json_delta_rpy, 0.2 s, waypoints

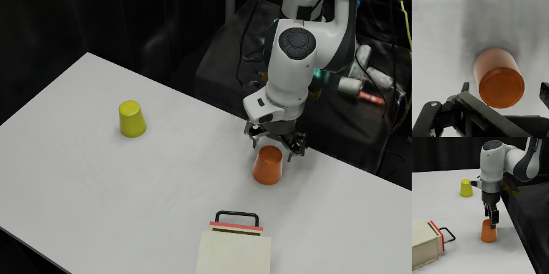R 401 128 88, -1 0 -100, -10 99 0, 84. Camera 1024 324 933, -53 -33 -78, -53 85 0

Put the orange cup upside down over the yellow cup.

{"arm": {"position": {"x": 2.5, "y": -3.5, "z": -14.4}, "rotation": {"roll": -0.3, "pitch": -0.1, "yaw": 0.0}}}
